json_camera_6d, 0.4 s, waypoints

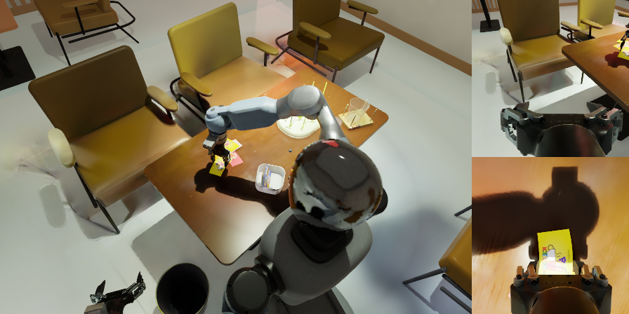R -75 34 1341, -1 60 80, -89 -37 27, 59. L -349 367 884, -20 -26 95, 97 -20 15, 103. Camera 1098, 1 -61 -79
{"right": {"position": [-0.075, 0.034, 1.341], "rotation": [-0.457, 0.706, -0.540, -0.889, -0.370, 0.269], "gripper": 0.059}, "left": {"position": [-0.349, 0.367, 0.884], "rotation": [-0.151, -0.944, -0.293, 0.969, -0.200, 0.145], "gripper": 0.103}}

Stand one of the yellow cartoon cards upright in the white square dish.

{"right": {"position": [-0.074, 0.028, 1.330], "rotation": [-0.457, 0.707, -0.541, -0.890, -0.369, 0.269], "gripper": 0.053}, "left": {"position": [-0.349, 0.367, 0.884], "rotation": [-0.151, -0.945, -0.291, 0.969, -0.200, 0.146], "gripper": 0.103}}
